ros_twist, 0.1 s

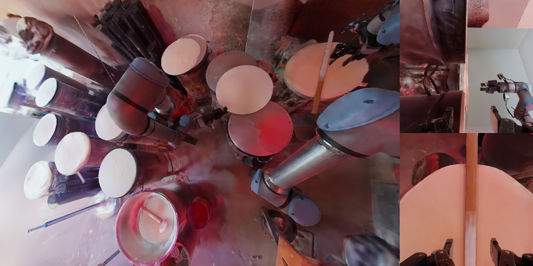R 765 -357 925, 0 0 -100, -18 98 0, 53. L 324 74 827, 79 -62 0, 1 1 100, 53. Camera 46 -82 1595, 6 30 -95, 48 -84 -24

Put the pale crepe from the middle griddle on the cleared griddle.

right_twist: {linear: {x: 0.000, y: 0.000, z: 0.000}, angular: {x: 0.00, y: 0.00, z: 0.00}}
right_gripper: {position: 0.052}
left_twist: {linear: {x: -0.003, y: -0.003, z: 0.000}, angular: {x: 0.00, y: 0.00, z: 0.00}}
left_gripper: {position: 0.053}
